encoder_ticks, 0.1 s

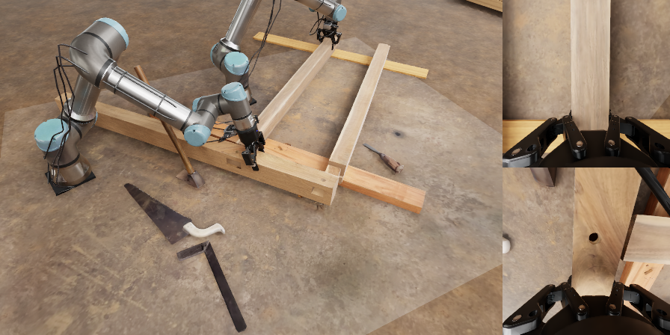R joints 130 -56 87 -140 -95 10, 510 143 107, 31 15 -94, -49 87 -3, 73. L joints 170 -59 87 -118 -90 -34, -13 1101 83, 0 -1 -100, -91 -41 0, 64. Camera 1220 -475 1023, -55 45 -71, 63 78 0
3529,1410,3038,450,963,2160,73,3980,1381,3039,704,1019,1663,64

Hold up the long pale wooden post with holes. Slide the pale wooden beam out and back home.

3529,1410,3038,450,963,2160,32,3984,1387,3026,704,1019,1666,23
